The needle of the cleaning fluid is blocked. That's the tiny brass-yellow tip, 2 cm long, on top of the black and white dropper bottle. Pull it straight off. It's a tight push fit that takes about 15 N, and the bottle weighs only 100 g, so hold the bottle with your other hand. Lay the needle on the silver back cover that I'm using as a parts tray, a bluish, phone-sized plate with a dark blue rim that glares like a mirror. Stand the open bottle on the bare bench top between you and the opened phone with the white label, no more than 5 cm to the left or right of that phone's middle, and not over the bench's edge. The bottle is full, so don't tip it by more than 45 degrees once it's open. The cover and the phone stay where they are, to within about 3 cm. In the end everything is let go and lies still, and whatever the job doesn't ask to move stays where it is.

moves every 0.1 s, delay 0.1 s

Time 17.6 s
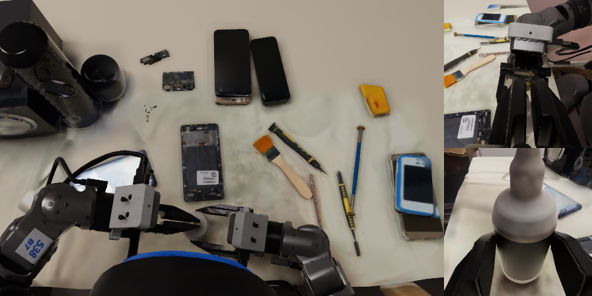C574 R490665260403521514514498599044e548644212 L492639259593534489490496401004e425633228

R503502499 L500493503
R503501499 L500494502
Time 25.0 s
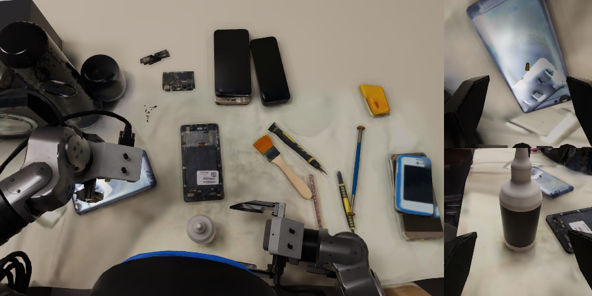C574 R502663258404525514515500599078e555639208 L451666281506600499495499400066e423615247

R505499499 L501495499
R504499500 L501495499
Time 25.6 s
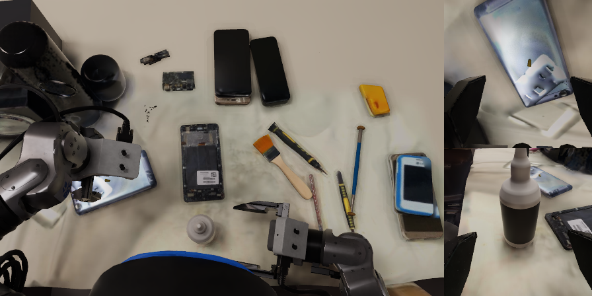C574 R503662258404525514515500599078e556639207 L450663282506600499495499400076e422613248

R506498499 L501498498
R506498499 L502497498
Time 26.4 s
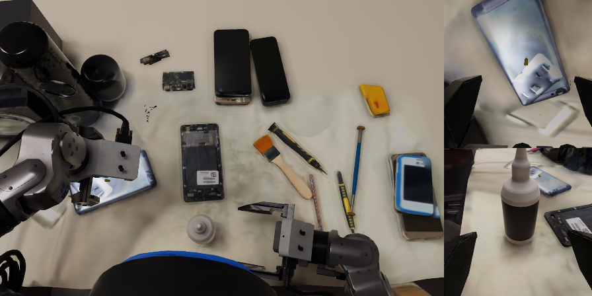C574 R505662257404525514515500599078e557638207 L450662281506600499495499400080e422612247

hold
hold
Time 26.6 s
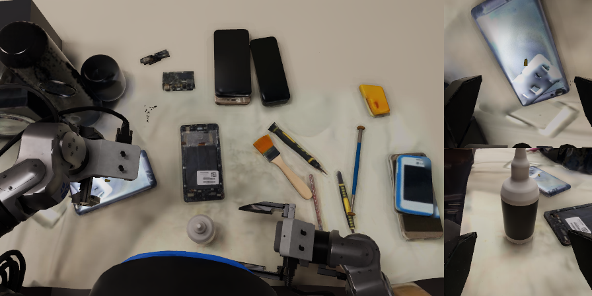C574 R506662257404525515515500599078e557638207 L451662281506600498495499400080e422612247

hold
hold
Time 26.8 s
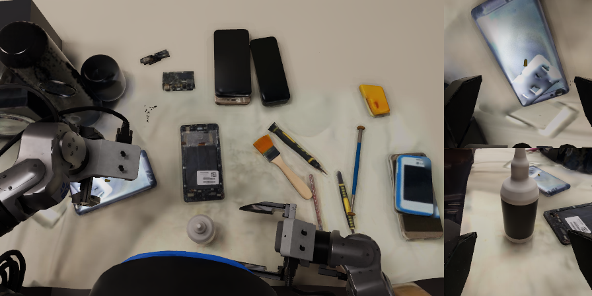C574 R506662257404525515515500599078e557638207 L451662281506600498495499400080e422612247

hold
hold
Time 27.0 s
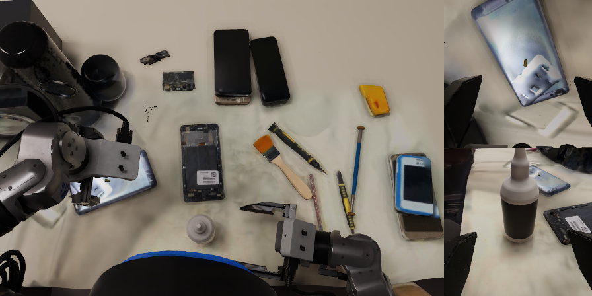C574 R506662257404525515515500599078e557638207 L451662281506600498495499400080e422612247

hold
hold
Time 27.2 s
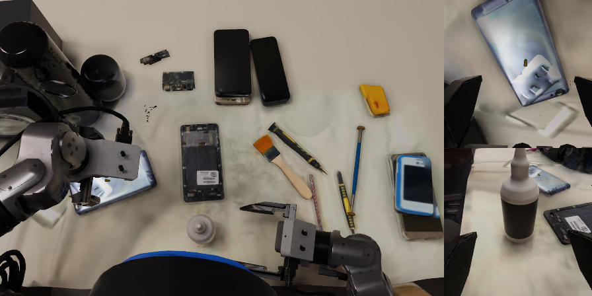C574 R506662257404525515515500599078e557638207 L451662281506600498495499400080e422612247

hold
hold
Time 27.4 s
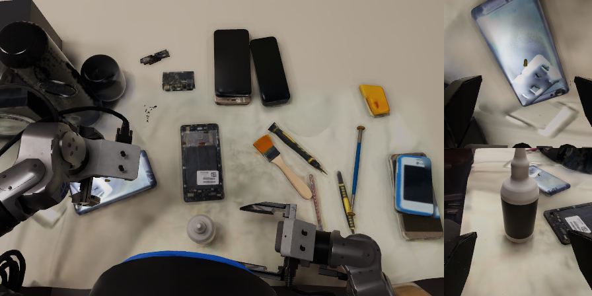C574 R506662257404525515515500599078e557638207 L451662281506600498495499400080e422612247

hold
hold
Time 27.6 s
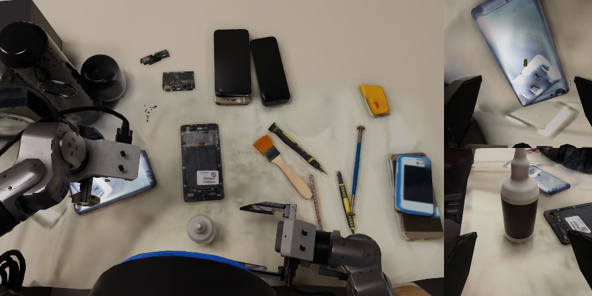C574 R506662257404525515515500599078e557638207 L451662281506600498495499400080e422612247

hold
hold
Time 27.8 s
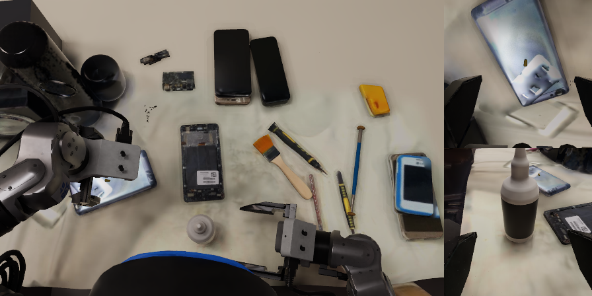C574 R506662257404525515515500599078e557638207 L451662281506600498495499400080e422612247

done
